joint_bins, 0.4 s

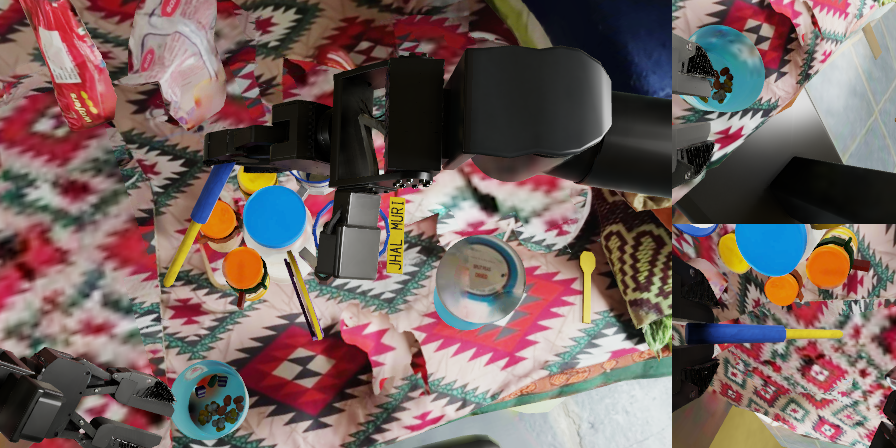R joints -74 -46 79 -115 31 -7 44, 472 49 279, 36 63 -68, 0 73 68, 19. L joints -73 74 -110 -101 19 -29 -58, 237 209 103, -37 -61 -70, -81 58 -8, 24. Camera 158 6 865, 34 -8 -94, -23 -97 0

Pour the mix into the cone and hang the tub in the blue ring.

131 128 127 119 149 116 126 0 128 128 128 128 128 128 128 75
